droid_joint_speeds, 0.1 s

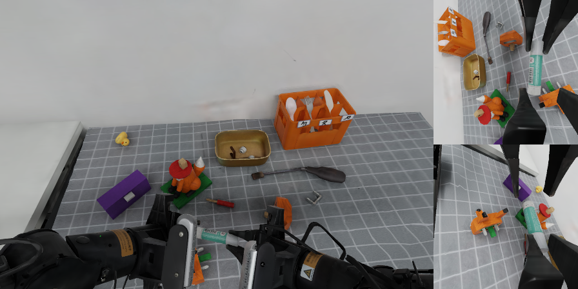R joints 76 80 -26 45 -25 -74, 163 23 183, 49 70 -52, 82 -18 54, 18. L joints -43 54 -27 -14 25 71, 167 100 200, 40 -54 -74, -82 14 -55, 40. Camera 11 42 616, 66 2 -75, -1 -100 -3

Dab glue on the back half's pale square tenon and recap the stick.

[-0.02, 0.04, -0.09, -0.06, 0.08, -0.03, 1.00, 0.03, 0.02, -0.05, -0.21, 0.05, 0.25, 0.60]
